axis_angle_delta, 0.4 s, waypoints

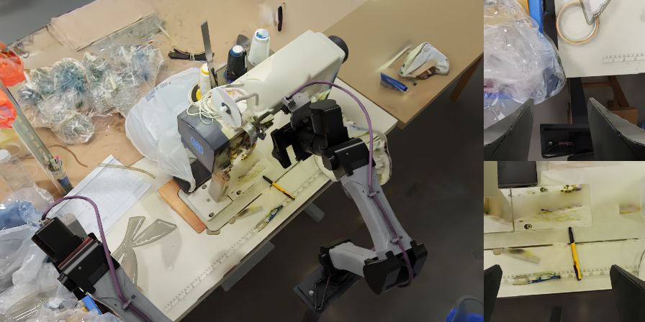R 272 -271 310, 83 0 -56, 0 -100 -1, 87. L 274 283 301, 45 2 -89, -1 -100 -3, 43. Camera -175 246 1255, 42 -35 -84, -63 -77 0

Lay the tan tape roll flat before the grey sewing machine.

left position: -0.7 -2.0 -8.7; rotation: 0.01 0.11 -0.99 31.1; gripper: 3.6
